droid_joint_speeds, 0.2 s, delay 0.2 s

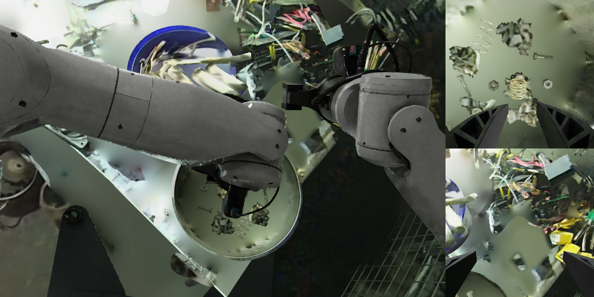R joints -34 -29 44 -119 146 51 -82, 459 -202 198, 53 9 -84, 17 -99 -1, 89. L joints -13 -85 19 -99 -5 1 -70, 322 -80 76, 8 0 -100, 2 100 0, 40. Camera 104 6 852, 34 -8 -94, 11 -99 13

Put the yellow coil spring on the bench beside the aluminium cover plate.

[0.00, 0.00, 0.00, 0.00, 0.00, 0.00, 0.00, 0.01, -0.02, -0.01, 0.01, 0.00, -0.02, 0.00, 0.02, 0.55]
